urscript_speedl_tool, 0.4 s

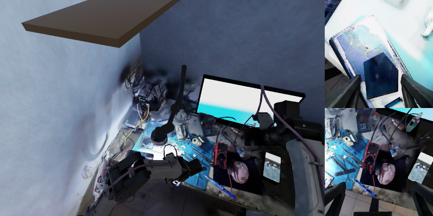R 379 562 359, 1 88 47, 100 1 -3, 90. L 42 854 337, -18 89 42, 93 1 38, 54. Camera 879, -1 72 69, 100 1 0

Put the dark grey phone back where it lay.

speedl(in_tool([0.000, 0.000, 0.000, 0.00, 0.00, 0.00]), a=5) # right
rq_move(0) # right
speedl(in_tool([0.068, -0.107, -0.061, -0.41, 0.00, 0.84]), a=5) # left
rq_move(74) # left
